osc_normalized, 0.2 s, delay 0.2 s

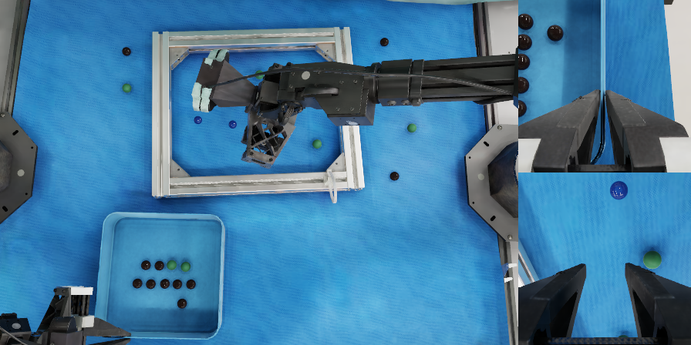R 75 -9 63, 5 18 -98, 97 -25 0, 28. L -258 193 62, 0 -73 -68, -100 0 0, 3. Camera -159 11 791, 21 -3 -98, 2 -100 3

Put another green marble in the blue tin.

[0.037, -0.017, -0.012, 0.000, 0.000, -0.004, 0.10, 0.000, 0.000, 0.000, 0.000, 0.000, 0.000, 1.00]
